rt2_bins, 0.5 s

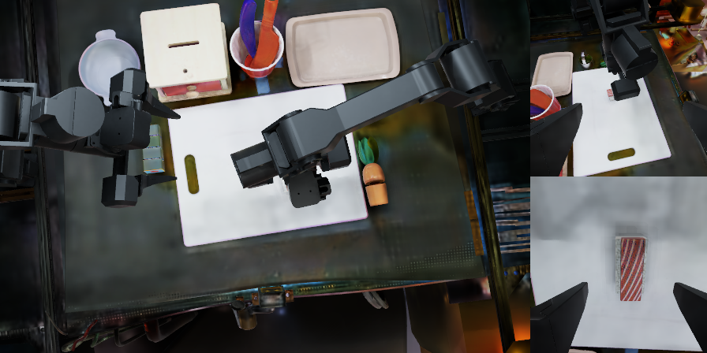R -88 -64 87, -1 1 -100, -6 100 1, 72. L -67 121 317, -16 -76 -63, -98 19 2, 86. Camera -248 4 1139, 14 -1 -99, -16 -99 -1

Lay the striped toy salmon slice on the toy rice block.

0 128 126 137 127 128 128 17 128 128 128 128 128 128 0
